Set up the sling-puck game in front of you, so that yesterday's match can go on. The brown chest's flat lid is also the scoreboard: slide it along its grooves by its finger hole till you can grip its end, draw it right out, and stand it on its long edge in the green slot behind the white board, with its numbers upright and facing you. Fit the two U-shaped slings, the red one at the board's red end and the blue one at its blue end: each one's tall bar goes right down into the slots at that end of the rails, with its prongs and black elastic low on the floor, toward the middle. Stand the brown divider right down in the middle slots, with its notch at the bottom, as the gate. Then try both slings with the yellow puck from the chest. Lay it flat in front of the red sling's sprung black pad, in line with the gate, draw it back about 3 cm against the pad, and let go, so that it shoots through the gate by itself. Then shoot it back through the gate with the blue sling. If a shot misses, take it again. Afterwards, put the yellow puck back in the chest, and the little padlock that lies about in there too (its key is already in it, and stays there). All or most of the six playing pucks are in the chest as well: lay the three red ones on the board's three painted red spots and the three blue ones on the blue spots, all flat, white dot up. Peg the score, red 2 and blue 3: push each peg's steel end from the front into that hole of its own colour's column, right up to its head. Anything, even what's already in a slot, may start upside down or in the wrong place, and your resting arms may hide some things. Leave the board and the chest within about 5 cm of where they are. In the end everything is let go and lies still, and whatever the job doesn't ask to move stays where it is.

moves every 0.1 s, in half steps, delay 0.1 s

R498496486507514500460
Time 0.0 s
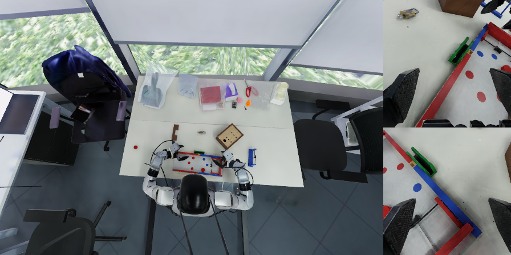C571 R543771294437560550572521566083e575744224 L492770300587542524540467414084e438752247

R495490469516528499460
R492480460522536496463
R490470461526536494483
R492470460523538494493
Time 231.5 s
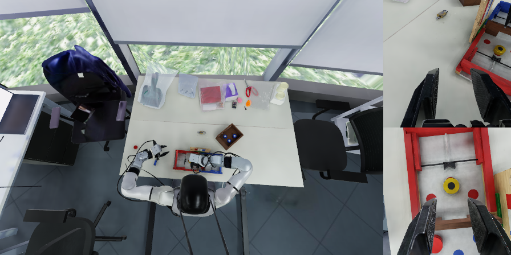C571 R503770285447584510520501598035e566710271 L462762303580547537543498410037e422714246

R490512503500502503500
R489512505
R491514506
R494508505
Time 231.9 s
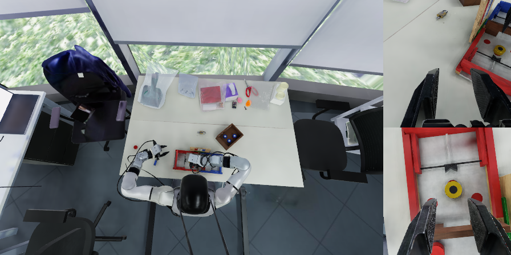C571 R501773285446584510521502598035e565712272 L462762303580547537543498410037e422714246

R497504505
hold
hold
hold
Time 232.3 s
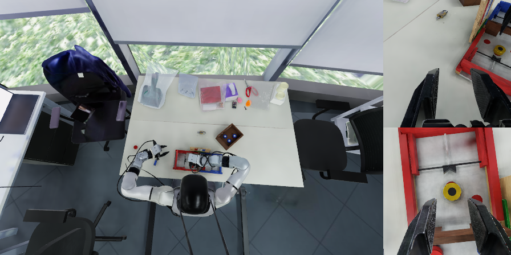C571 R501773285446584510521501598035e564713273 L462762303580547537543498410037e422714246

hold
R493512503
R490522503
R489526505
R497514505
R497512505
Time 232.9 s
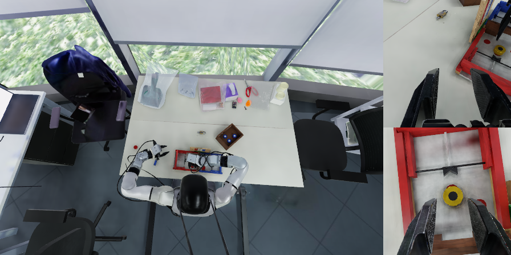C571 R499777286446584510521501598035e563716274 L462762303580547537543498410037e422714246

R496512502
R495516504500502500500
R496510502
R498510503
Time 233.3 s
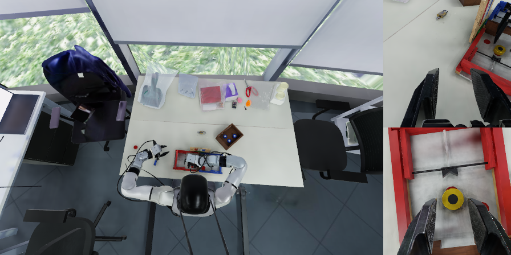C571 R498779286446584511522502598035e562717274 L462762303580547537543498410037e422714246

R496512502
R496512499
R497506500
hold
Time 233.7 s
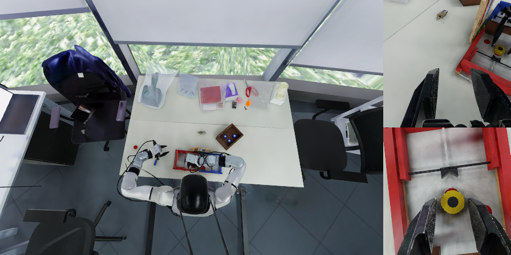C571 R498781286446584511522501598035e561718275 L462762303580547537543498410037e422714246

hold
hold
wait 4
R500500500500500500465
R500500500500500500465
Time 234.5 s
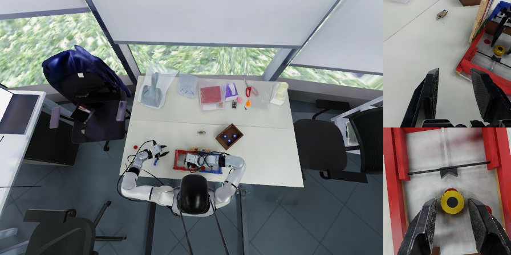C571 R498781286446584511522501598025e561719275 L462762303580547537543498410037e422714246

R500500500500500500475
R500500500500500500476
R500500500500500500476
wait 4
R500484500 L474496516496490502500
R500470500 L450492533493478507500
R498466499 L444490539493476507500
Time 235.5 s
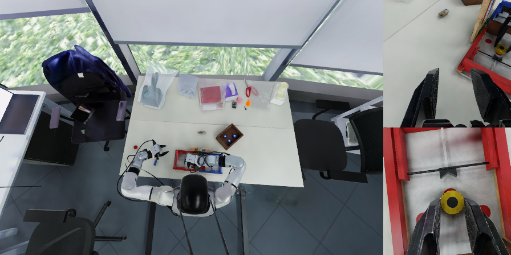C571 R498779287446584512522500598025e562717274 L459762305578549540547497412037e422714247

R507456497506496502490 L438492537493472507500
R517446497512490504490 L429496535490468508500
R515452496512490504490 L440498526491472506500
R524452497518488505490 L439498521491472506500
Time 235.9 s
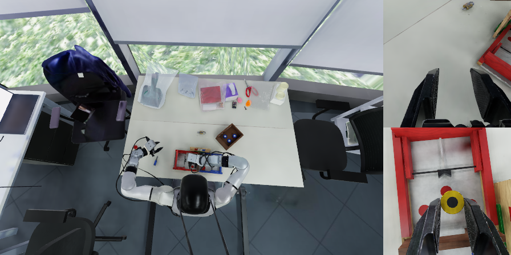C571 R500771287445582515519496598025e566712271 L448761311568555549561495421037e422713247

R537444504524486507490 L437498517493472507500
R541442507527488507490 L437498517493472507500
R540444509521492508490 L439500514493474507500
R545446512516496509490 L438502508493472507500
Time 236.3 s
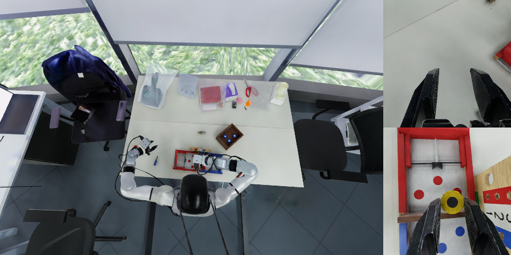C571 R509761288441577523515483597025e574706261 L438762313557560556573493432037e422712246

R556444522516502509490 L434504507493472507500
R532460513510498507490 L452502505497480505500
R536464518507504507490 L451508500494478505500
R546464525503510507490 L449510496494476505500
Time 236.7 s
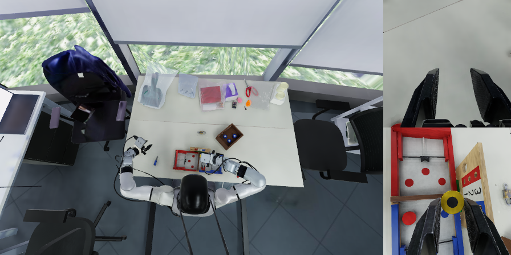C571 R517754291438573528518478596025e579702251 L430763314548564560581494442037e422711246

R564456538504518508490 L435514491490472508500
R545468527503512507490 L449510493493480507500
R547470531500514507490 L446512489493478507500
R554470535497520508490 L442516486493476507500
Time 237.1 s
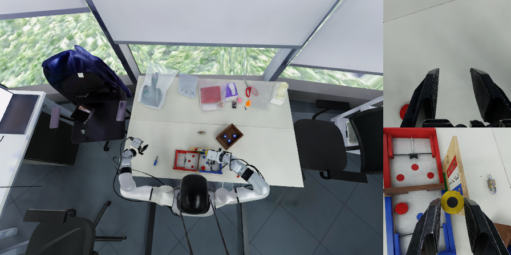C571 R526749296438571534527478594025e581701244 L422765312538568563588494453037e422711246

R568464545495528507490 L432518482491472509500
R547472533495520507490 L449512486494480505500
R547476533493522507490 L446518476493478507500
R558476539491528509490 L434524468491472509500
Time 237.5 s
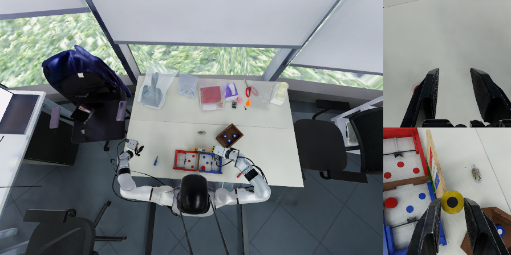C571 R534745301441571539537481591025e581700243 L415767310529571564593495463037e422711245

R562474544491532509490 L431526466491472509500
R564476548490534508490 L446526479494478508500
R568480550488536506490 L461534490495484507500
R556482542491532506490 L476532493497490505500
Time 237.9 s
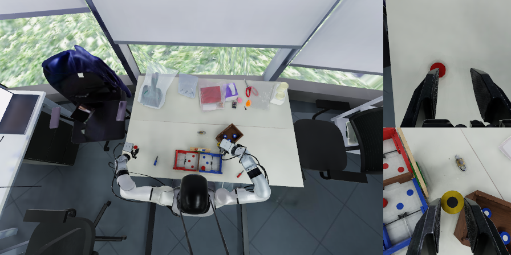C571 R546742310448572546556489582025e581700244 L407773307519574564597496476037e422712245

R557486545490534508490 L481522492497494505500
R560488550490538508490 L483508493
R551490543491532506490 L487506494
R551492543491534506490 L490504493
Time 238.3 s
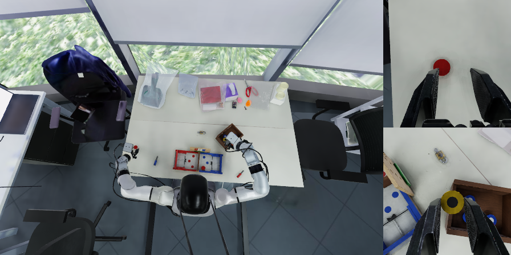C571 R554741316454574550569494572025e580700248 L405775307517574565597497478037e422714245

R555498551491538506490 L492504494
R543498543494530505490e493514531 L493504493
R548504546497534505490e491518533 L492502494
R551508553498536503490 L492502494
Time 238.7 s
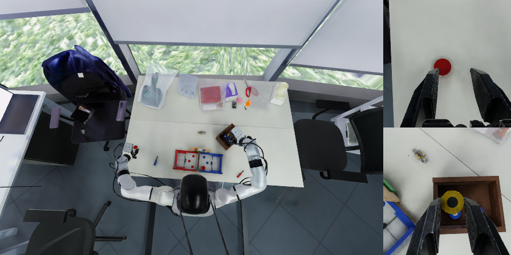C571 R561744322461576552580500559025e578702254 L406775307517574565597497477037e422714245

R542502552500532503490 L490504493
R539520545500530503490 L492502494
R532532542502526504490 L490502493
R525536542502524504490 L492504494
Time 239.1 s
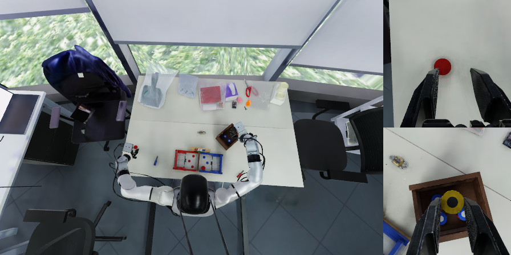C571 R566749331471577557589500546025e575705260 L405775307517574565597497478037e422714245

R518524537504520505490 L492502494
R518512527505518503490 L492502494
R512512518505512503490 L492502494
R509512511505508503490 L492502494
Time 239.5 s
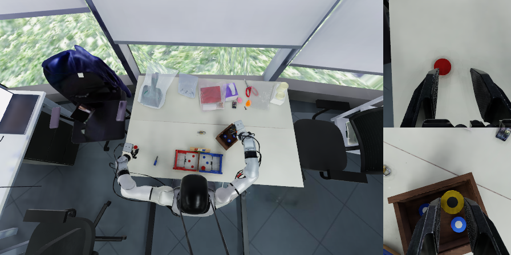C571 R568754335476576560593500537025e573709264 L406775307517574565597497478037e422714245

R503512510503504502490 L492502494
R501510508503504502490 L492502494
R501508508 L492504494
R503510507502504504490 L492502494
